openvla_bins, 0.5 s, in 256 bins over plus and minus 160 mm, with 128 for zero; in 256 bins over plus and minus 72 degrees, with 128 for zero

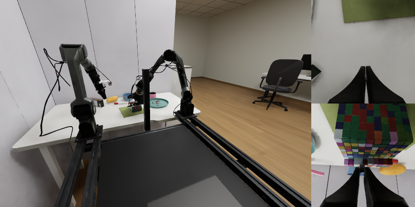R -164 -31 965, -34 40 85, -88 19 -44, 6. L -393 -47 894, 24 86 46, 42 34 -84, 0. Camera 442, 0 -92 -39

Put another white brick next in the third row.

125 134 132 128 128 128 7 128 128 128 128 128 128 0
